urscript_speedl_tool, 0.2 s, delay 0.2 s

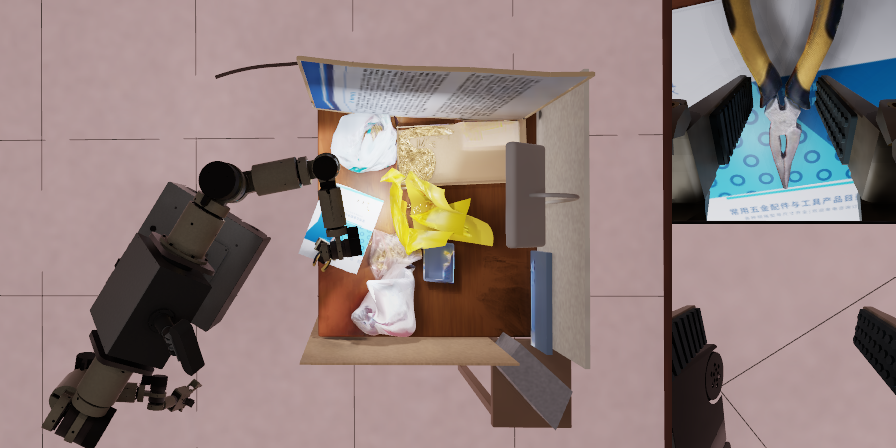R -665 2251 -704, 18 97 -14, -54 -3 -84, 76. L -85 1946 -82, 0 100 0, -86 0 51, 38. Base. Head 47 62. Camera 1989, -3 100 0, 100 3 0

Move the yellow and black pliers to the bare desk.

speedl(in_tool([0.000, 0.000, 0.000, 0.00, 0.00, 0.00]), a=5) # right
rq_move(0) # right
speedl(in_tool([0.198, -0.158, -0.001, 0.00, 0.01, -0.34]), a=5) # left
rq_move(255) # left
set_base([0.000, 0.000, 0.00])
set_head([0.00, 0.00])
